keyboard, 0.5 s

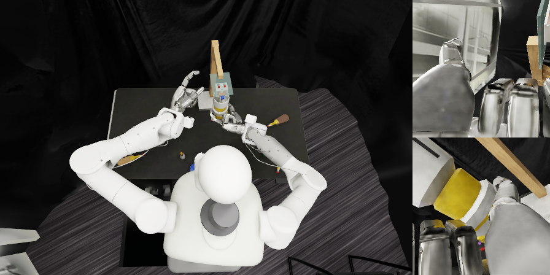R 82 988 530, -36 -24 90, 92 6 39, 79, tips -52 -57 202, -51 -150 201, -17 -80 100, 3 -81 93, 21 -87 83. L -13 774 518, 88 -39 28, -16 31 94, 91, tips -49 53 200, -50 161 198, -13 80 100, 8 81 93, 26 87 83. Camera 1275, 1 94 35, 100 -1 0

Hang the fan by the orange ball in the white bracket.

R> a1 w6 x43 L> z2
